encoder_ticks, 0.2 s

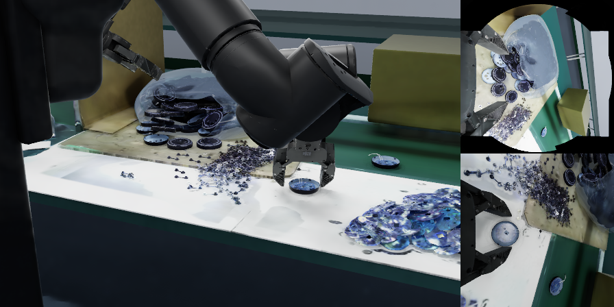R joints -1 -50 19 -122 -40 59 7, 409 -210 17, 42 36 -83, 64 -76 0, 76. L joints 22 18 17 -160 47 80 21, 366 227 184, 79 -11 -61, -15 -99 -1, 108. Camera -486 -850 485, 68 65 -35, 69 -72 0
2040,1476,2267,665,1593,2723,2126,76,2302,2248,2236,226,2588,2961,2283,108

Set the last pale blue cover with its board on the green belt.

2040,1478,2273,672,1599,2715,2128,55,2302,2248,2236,226,2588,2961,2283,108
